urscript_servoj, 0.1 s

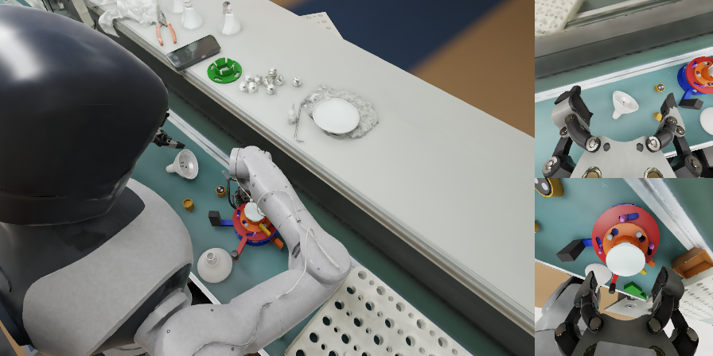R joints -11 -75 0 -88 -18 39 86, 365 -3 152, 0 -1 -100, 59 -80 1, 99. L joints 109 -79 -123 -133 52 -30 -60, 356 350 248, 79 -20 -58, -26 -96 -3, 121. Camera 64 -334 1065, 38 35 -85, 68 -74 0
servoj([-0.1870, -1.3103, 0.0062, -1.5383, -0.3119, 0.6808, 1.5071]) # right
rq_move(46) # right
servoj([1.8977, -1.3851, -2.1414, -2.3266, 0.9084, -0.5193, -1.0534]) # left
rq_move(0) # left

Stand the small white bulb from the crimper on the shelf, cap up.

servoj([-0.1659, -1.3674, -0.0641, -1.4454, -0.2504, 0.6651, 1.4767]) # right
rq_move(49) # right
